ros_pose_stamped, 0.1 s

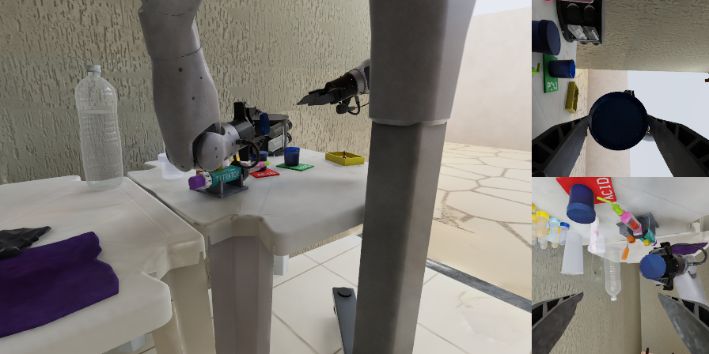R 346 -75 216, 34 88 -33, -93 36 1, 77. L 325 100 167, 34 -94 9, -1 9 100, 58. Camera -316 613 254, 75 -61 -27, -63 -78 -1
right_pose: {position: {x: 0.3462, y: -0.0753, z: 0.2160}, orientation: {x: -0.458, y: 0.675, z: 0.332, w: 0.474}}
right_gripper: {position: 0.0772}
left_pose: {position: {x: 0.3252, y: 0.1003, z: 0.1669}, orientation: {x: 0.664, y: 0.122, z: 0.119, w: 0.728}}
left_gripper: {position: 0.0579}

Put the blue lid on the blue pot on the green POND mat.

right_pose: {position: {x: 0.3361, y: -0.0361, z: 0.2059}, orientation: {x: -0.446, y: 0.675, z: 0.341, w: 0.479}}
right_gripper: {position: 0.0777}
left_pose: {position: {x: 0.3387, y: 0.0454, z: 0.1821}, orientation: {x: 0.602, y: 0.209, z: 0.070, w: 0.768}}
left_gripper: {position: 0.0480}
